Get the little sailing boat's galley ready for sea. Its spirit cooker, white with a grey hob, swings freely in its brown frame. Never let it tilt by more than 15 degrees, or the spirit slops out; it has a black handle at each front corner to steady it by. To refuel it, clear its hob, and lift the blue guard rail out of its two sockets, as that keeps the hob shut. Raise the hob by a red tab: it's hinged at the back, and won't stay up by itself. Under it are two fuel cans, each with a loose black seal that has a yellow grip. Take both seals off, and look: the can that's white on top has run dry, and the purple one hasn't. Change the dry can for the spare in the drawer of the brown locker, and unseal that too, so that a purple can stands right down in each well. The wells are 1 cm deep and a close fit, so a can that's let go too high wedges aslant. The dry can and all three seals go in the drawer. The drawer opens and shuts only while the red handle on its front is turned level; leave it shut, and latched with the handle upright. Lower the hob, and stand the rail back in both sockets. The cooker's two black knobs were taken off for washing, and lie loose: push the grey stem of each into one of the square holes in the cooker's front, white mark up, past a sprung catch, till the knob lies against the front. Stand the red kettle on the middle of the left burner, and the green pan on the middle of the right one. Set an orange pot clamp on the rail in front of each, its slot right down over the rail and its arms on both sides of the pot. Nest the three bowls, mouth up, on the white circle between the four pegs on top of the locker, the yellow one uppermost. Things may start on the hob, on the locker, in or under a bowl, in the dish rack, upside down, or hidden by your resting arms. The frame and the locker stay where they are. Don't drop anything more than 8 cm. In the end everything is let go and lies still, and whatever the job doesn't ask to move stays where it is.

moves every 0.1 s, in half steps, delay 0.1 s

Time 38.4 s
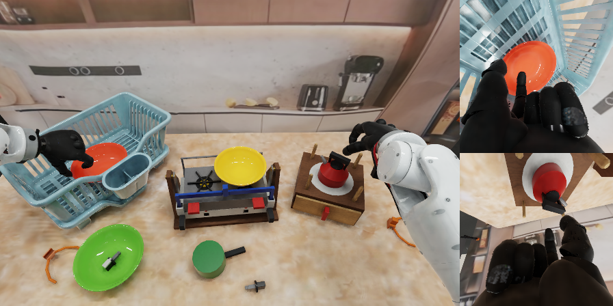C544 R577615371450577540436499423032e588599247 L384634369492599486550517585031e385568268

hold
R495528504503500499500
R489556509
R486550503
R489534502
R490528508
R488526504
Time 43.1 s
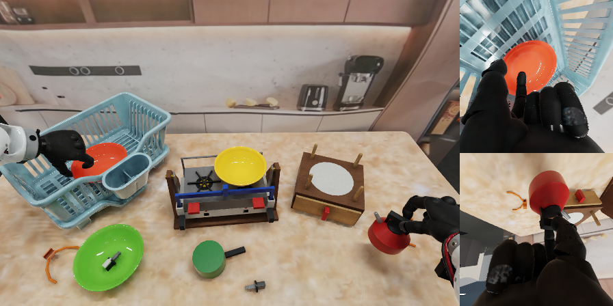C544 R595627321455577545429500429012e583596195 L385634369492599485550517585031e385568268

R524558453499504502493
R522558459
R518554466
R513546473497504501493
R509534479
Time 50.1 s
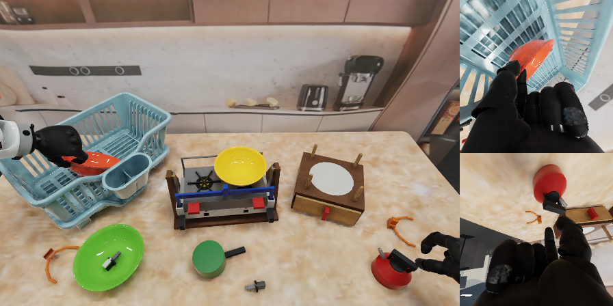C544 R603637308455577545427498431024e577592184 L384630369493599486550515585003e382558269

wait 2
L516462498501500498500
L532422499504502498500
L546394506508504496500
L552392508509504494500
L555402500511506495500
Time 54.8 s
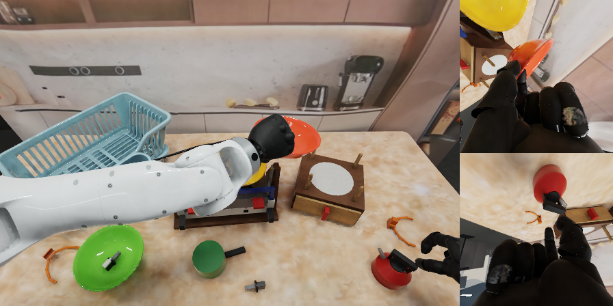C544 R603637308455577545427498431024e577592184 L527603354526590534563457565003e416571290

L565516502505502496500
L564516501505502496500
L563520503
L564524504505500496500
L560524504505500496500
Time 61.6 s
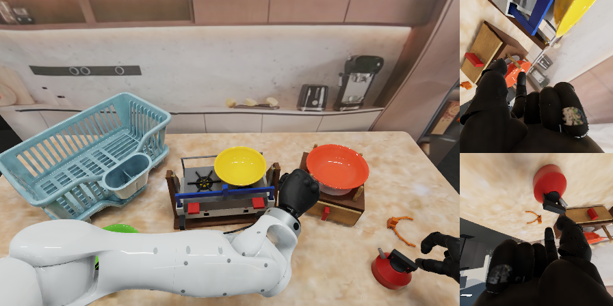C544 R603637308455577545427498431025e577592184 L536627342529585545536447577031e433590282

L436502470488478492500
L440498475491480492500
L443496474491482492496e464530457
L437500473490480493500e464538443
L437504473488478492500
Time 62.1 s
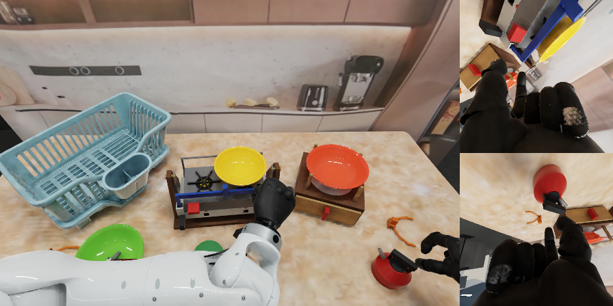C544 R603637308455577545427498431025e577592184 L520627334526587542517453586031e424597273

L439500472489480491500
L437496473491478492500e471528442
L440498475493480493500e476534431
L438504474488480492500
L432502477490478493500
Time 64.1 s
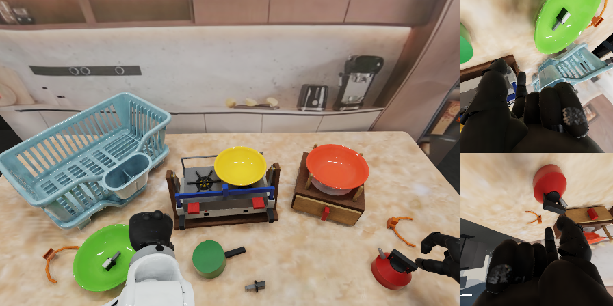C544 R603637308455577545427498431025e577592184 L455639318517595525442489581031e408607225

L430520497491480496500
L430518497489480498500e513502466
L428522496489478498500e526508460
L431524495491476496500
L428522496489478498500
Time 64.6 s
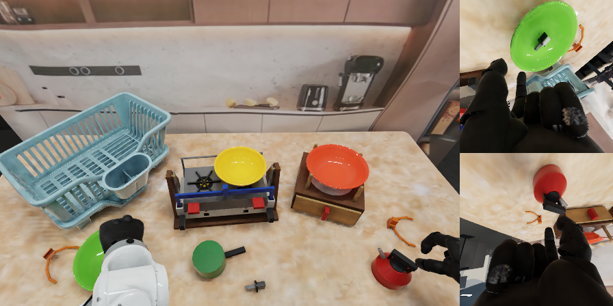C544 R603637308455577545427498431025e577592184 L437645316516597519428499569031e410607218

L431520495488480497500e517504482
L433518497489480498500e525508480
L459512497495486497500
L465510499496490499500
L465512499496490499500e519506493
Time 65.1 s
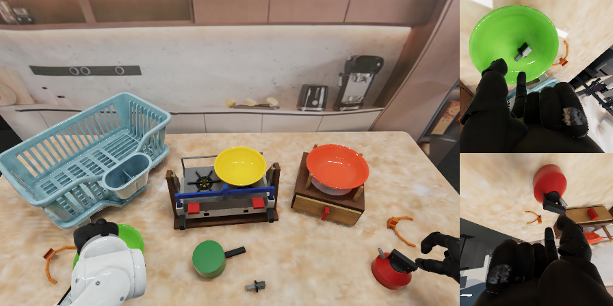C544 R603637308455577545427498431025e577592184 L425649315517598514419506558031e413608216

L465510499496490499500e524508492
L473510497497492498500
L477506499496494499500
L481504500497494501500
L484502502e516506498
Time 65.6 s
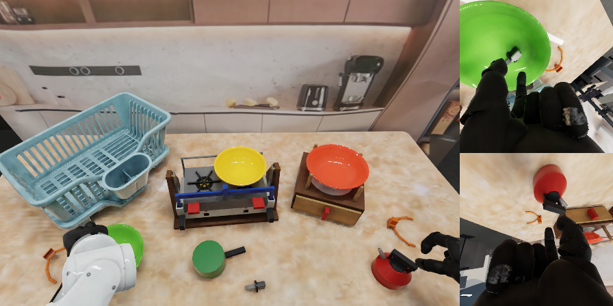C544 R603637308455577545427498431025e577592184 L419652314517598511415509552031e416609215

L484502502498496499500e518506498
L484506499498494499500
L483504501497494501500
L490502501
L495498504
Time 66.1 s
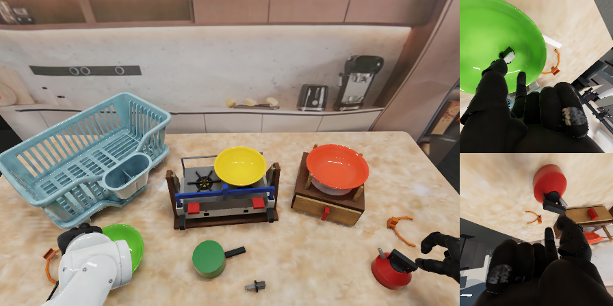C544 R603637308455577545427498431025e577592184 L416653314517598510413510549031e418610215

L498498503
L498498503
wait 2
L503524499502504501500
L508550496501508503500
L508556491
L506544494
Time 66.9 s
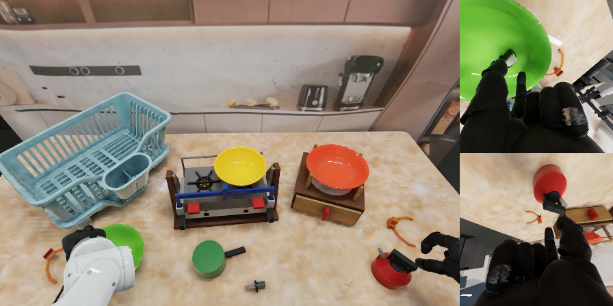C544 R603637308455577545427498431025e577592184 L416660314516598510415509552031e418610214

L504524498e523506494
L503512499e526506493
L498506499500498500471
L497504498500500500471
L498502499500500500491
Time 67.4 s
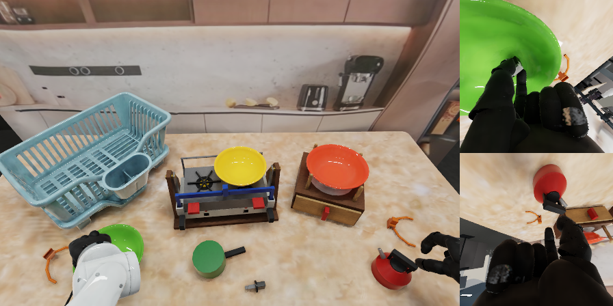C544 R603637308455577545427498431025e577592184 L417663314516598510415509552013e422611213

L499502497500500500492
L499502497500500500492
L499488497
L499474497
L499446502
L498426503
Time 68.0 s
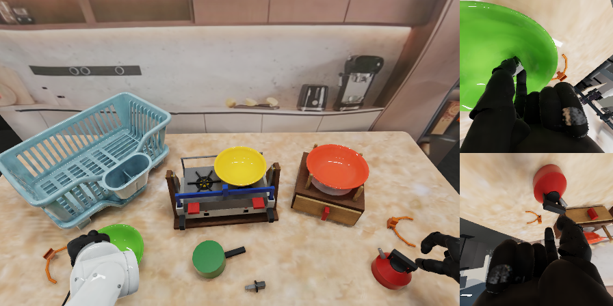C544 R603637308455577545427498431025e577592184 L417658313517598509415510551013e421611213

L498450506
L500480507
L499496502
hold
hold
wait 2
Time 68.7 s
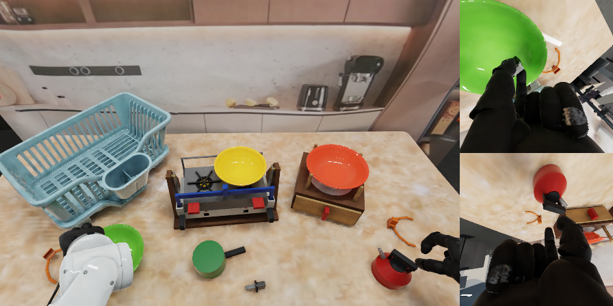C544 R603637308455577545427498431025e577592184 L417652314517598510415509551013e420610213

hold
hold
hold
R482498505504492498500 L525484495500502500500
R466496509506484494500 L552468491500504500497
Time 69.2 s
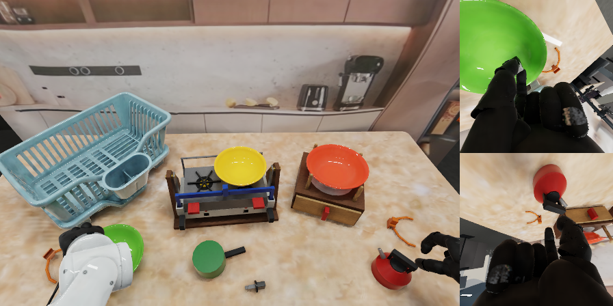C544 R602636308455577546428500430025e578592184 L417651313515598510415508551009e421611213

R456498509506480494500 L569464490499506497497
R468500505505486496500 L548474496
R465500506503486495500 L552482494502506497497e540506490
R456498509507480493500 L563486489501508498497e554506483
R453496510507478493500 L569492486501508496497
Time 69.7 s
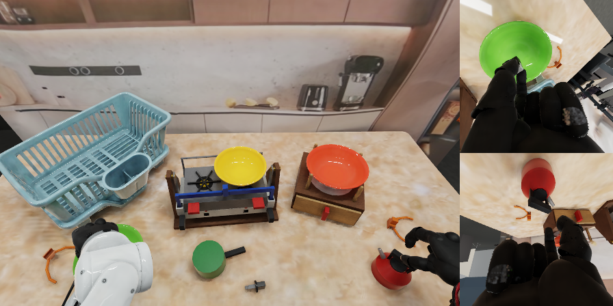C544 R592635311453577543441509420025e579591184 L432644311516598509418508556009e428612212

R454500508504480493500 L562510486501506496497
R453498510506480494500 L563530484499508497497
R451498509508478496500 L563540484498510499497e536498478
R453498510507480493500 L559546484498508499497e533496479
R456500509505480492500 L555552481498508496497
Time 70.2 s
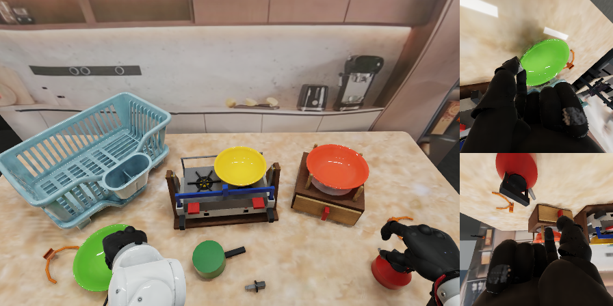C544 R581635313451578539457517411025e582590185 L447650308518598509422509562009e435612209

R453498510506478494500 L551554484498508499497
R471498507504488498500 L534534489
R463500509505484496500 L520538492
R442496515508474491500 L511550498500502500497
R431494517511468491500 L509548497
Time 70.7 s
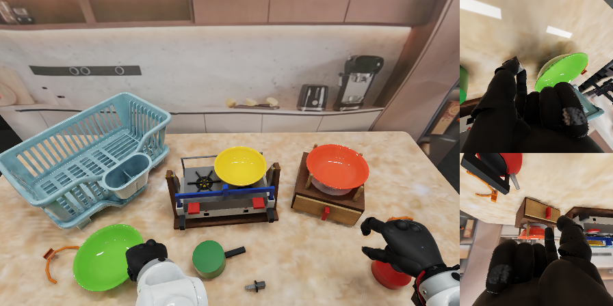C544 R570633316449579534475525406025e585590188 L454661306519598508425510565009e438611207

R431494517511468491500 L504532498e513498494
R432498515509470489500 L500514500500500500524e518498490
R431496517511470491500 L501508496498498499524
R437496516510472492500 L501504498498500499512
R448496514507476493500 L504502498
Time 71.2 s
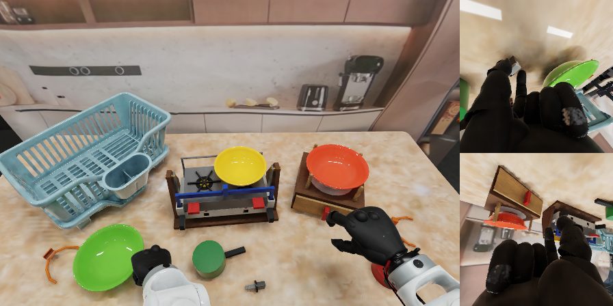C544 R553632320448580528504535407025e590591195 L455665306519598507425510565023e440611206

R457496510507480493500
R477498506505490496500 Le515498491
R481500504502492497500 Le518496490
R478500505502490497500
R477498506504490498500
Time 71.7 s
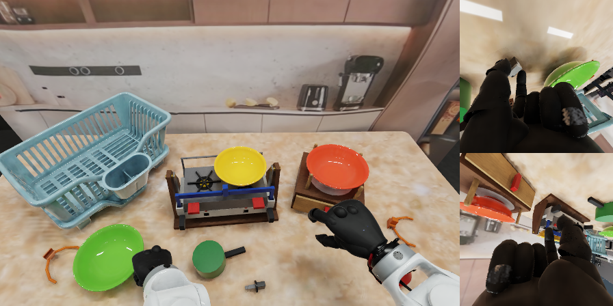C544 R545631322448582526516539409025e593592201 L455665306519598507425510565024e441611206

R482500505504492498500
R485502505501492498500
R486500503501494498500
R486500503502494497500
R484500502502494497500
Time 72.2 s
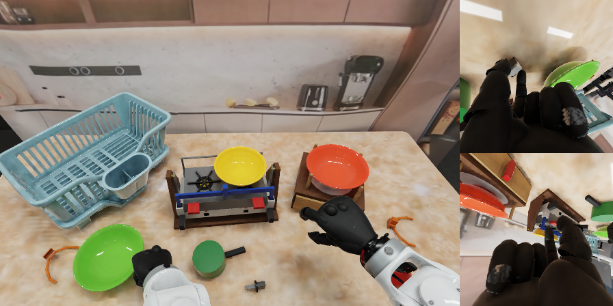C544 R542631323448582524523540411025e594593204 L455665306519598507425510565024e442611205

R491498503 Le512498493
R496500502 Le511498495
hold
hold
hold
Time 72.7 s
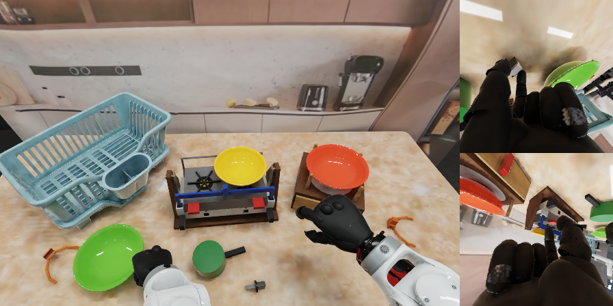C544 R540630323449582524524541412025e594594205 L455665306519598507425510565024e443611205

R476506496501494498500 L496470499
R454510494504488498500 L493440500
R455508492504488498500 L494440501
R448510492504488498500 L488446504503510499500
R436510492505486496500 L481444507502520501500
R427512490505484496500 L468446515504528505500
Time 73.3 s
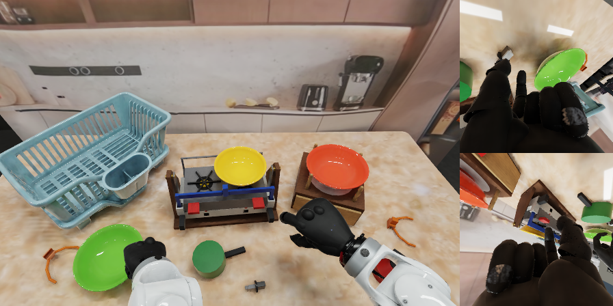C544 R528633321450584521536543417025e593596208 L452651306519598505430510571024e438610203

R427510490505484496500 L464452519504532505500
R427510490505484496500 L459454519504534505500
R427510490505484496500 L458454520506536506500
R427512490505484496500 L456454519506536506500
R427512490505484496500 L457454517504534505500
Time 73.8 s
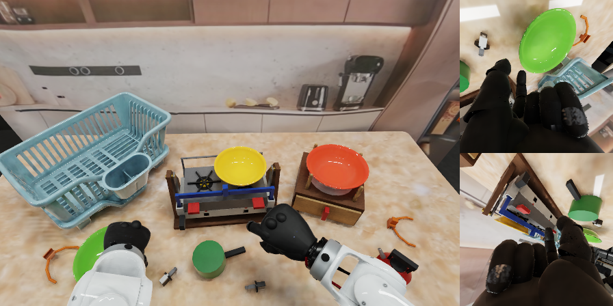C544 R510636319451585519550545426025e589600214 L443641311517598502457506590024e421607203

R427512490505484496500 L458454520504534508500
R427512490505482496500 L458454520504534508500
R427512490505482496500 L459456519504536505500
R427510490505484496500 L456456519506536506500
R426510489505484496500 L454456520504534508500
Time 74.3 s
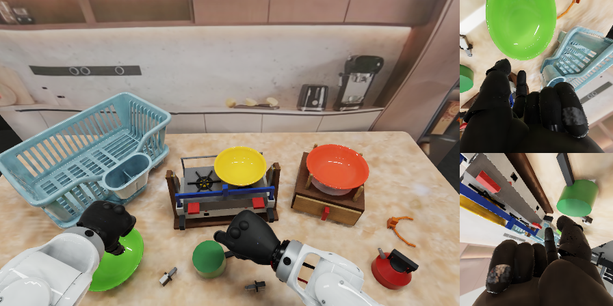C544 R492640316453587516562545436025e583605222 L434630315513599499489502599024e404600205

R426510489505484496500 L456456519503534507500
R427510490506484494500 L455456521504534508500
R428510489506482494500 L454460520504532508500
R428512489505482496500 L456460519503534507500
R427512490505484496500 L456460519503534507500
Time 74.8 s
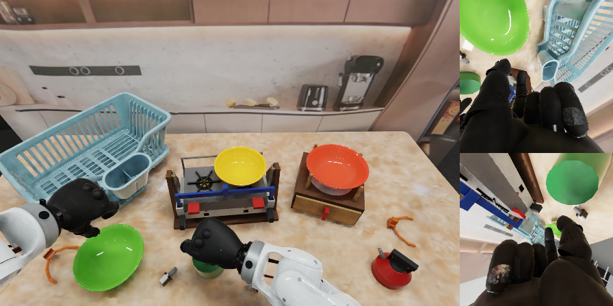C544 R475643314456589513573545449025e575609230 L425619319508600498522500597024e390590209

R427512490505484496500 L454458520504534505500
R427510490505484496500 L455458521504534505500
R427510490506484494500 L454458522503532507500
R427510488506482494500 L458458520501534506500e449430534
R455504492504490498500 L472474513501518503500e457434517
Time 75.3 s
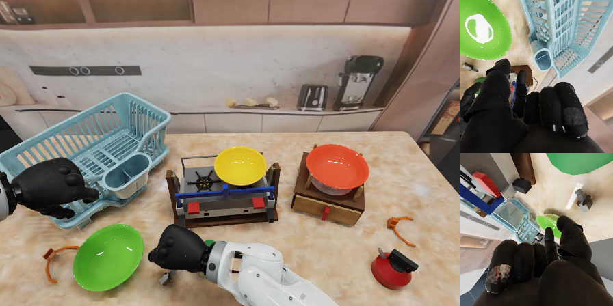C544 R457646311458590512582543463025e566611239 L415608324503600500553499585024e380580215

R463504495504492498500 L473484508501516503500
R457508496504490498500 L477482506501522503500
R452504493504488498500 L471474515502520504500e474444521
R473504497501494498500 L485484509502512501500e476444511
R478502497501496498500 L490498501
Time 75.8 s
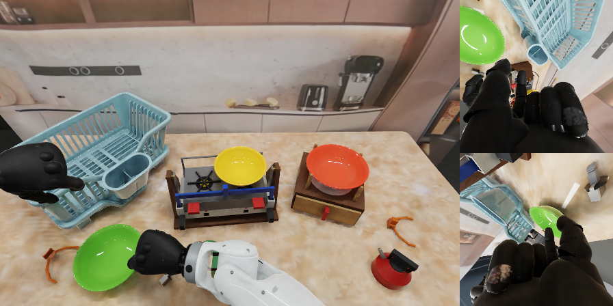C544 R448648310459591511586542470025e559611244 L410602327500600501565499576024e373567220

R476502496501494498500 L498504496
R474500495503494499500 Le493476500
R481502497 Le491470499
R481502497500496500500
R481500497
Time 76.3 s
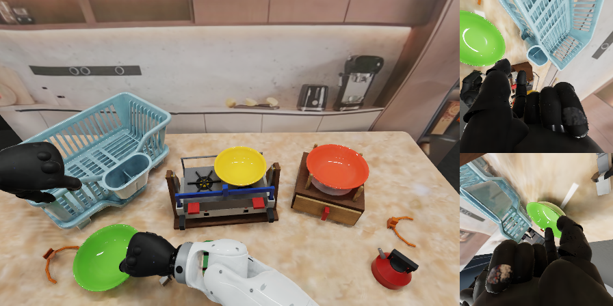C544 R444649309460591511587541474025e556611247 L409603327500600500565500576024e371562220

R482498498501496498500
R482500498 Le493474500
R488498500 Le493472500
R496498499
hold
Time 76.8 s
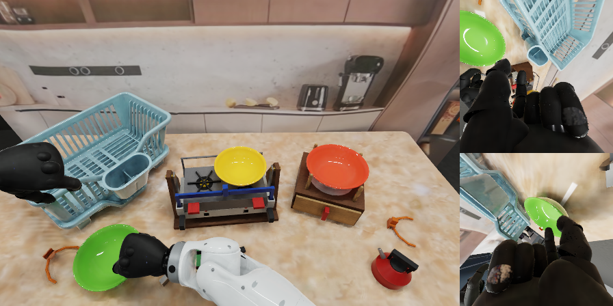C544 R441649309461591510588541475025e554611248 L409603326500600500565500576024e371560220

hold
hold
hold
hold
hold
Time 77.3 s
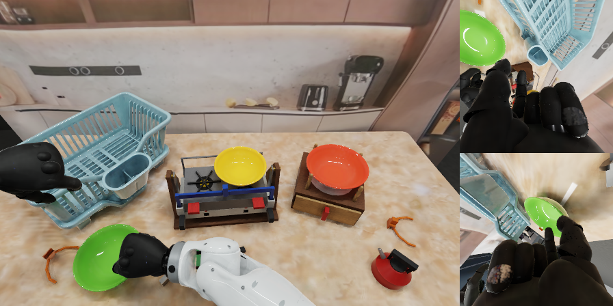C544 R441649309461591510588541475025e554611248 L409603326500600500565500576024e371559220

hold
hold
R489528505503498499500
R481554511504498498500
R484558506
R488544504
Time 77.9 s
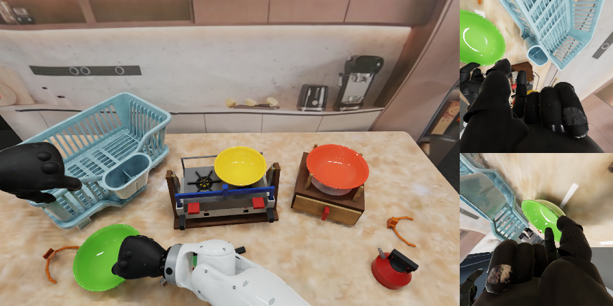C544 R438657310461591512588540477025e551610250 L409603326501600500565500576024e371559220

R492526502
R497514501
R500506500500500500472
R500502500500500500472
hold
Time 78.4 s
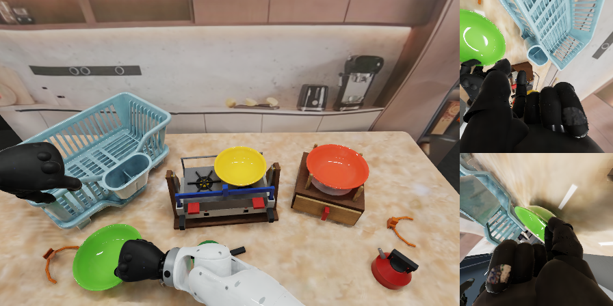C544 R437660311461591512588540477002e548610251 L409603326501600500565500576024e371559220

hold
hold
hold
R500482500
R500460500
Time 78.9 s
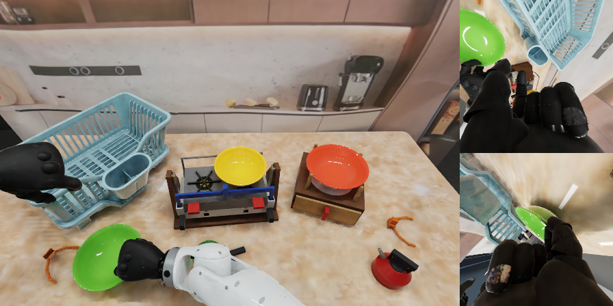C544 R436659310462592511589540477002e548610251 L409603326501600500565500576024e371559220

R501428503
R502408504
R501436503
R498472503
hold
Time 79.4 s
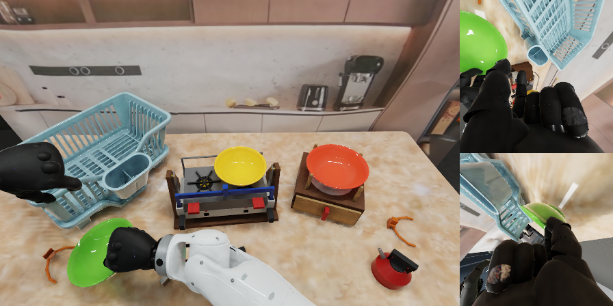C544 R436645310462592512589540477001e551610250 L409603326501600500565500576024e371559220

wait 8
R527466510502514501500
R554432519502528501500
R563412520503532502500
R562410519502532504500
R562410519502532504500
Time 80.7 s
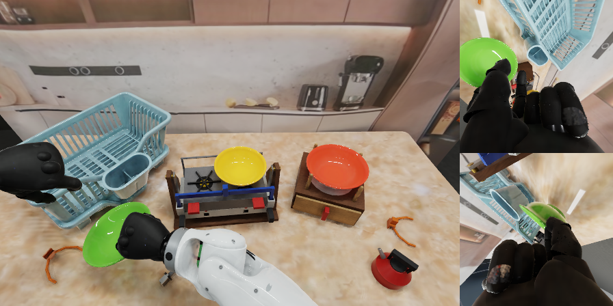C544 R449631315466592521581540458001e556612242 L409603326501600500565500576024e371559220

R563412520505532503500
R563414520505532503500
R563418520502532504500
R568430523502534504500
R572440526505534503500
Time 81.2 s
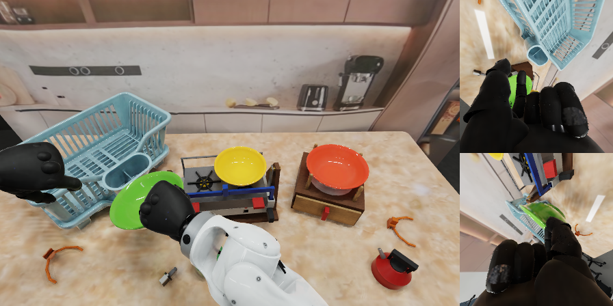C544 R467611321473591533564542436001e558613234 L409603326501600500565500576024e371559220

R570460525503530502500
R567476522501526503500
R561488521502522501500
R559494522503522499500
R564500523502522501500
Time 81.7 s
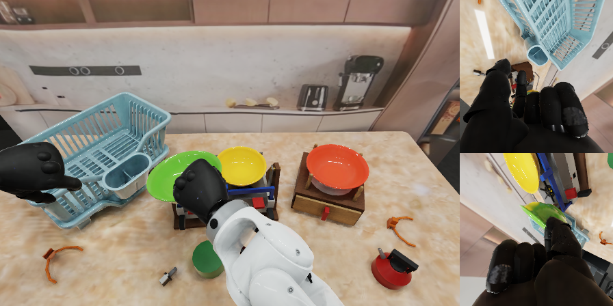C544 R483605328480589540547545424001e559613228 L409603326501600500565500576024e371559220

R566502524502522501500
R567502525503524499500
R567500522502524501500
R567502522502524501500
R567502525502524501500
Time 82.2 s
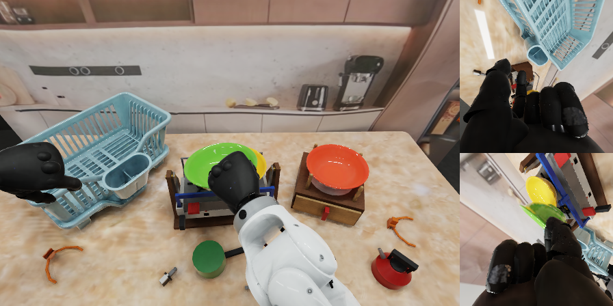C544 R501605334488588545529547416001e561613225 L409603326501600500565500576024e371559220

R567502525500524500500
R567502525501524498500
R567504525503524499500
R567506525502522501500
R566506524500522500500
